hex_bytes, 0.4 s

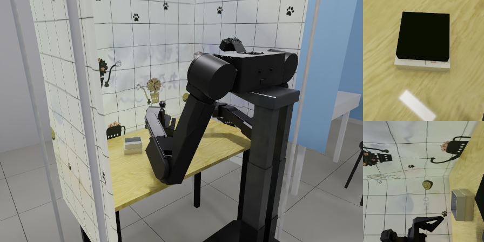R 66 436 1380, -100 -1 -2, -1 100 0, 99. L -94 479 1205, 13 71 69, 98 1 -20, 98. Camera 598, 0 34 94, 100 0 0

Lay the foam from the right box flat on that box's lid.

8008008008008008000007FD80B803800800800000
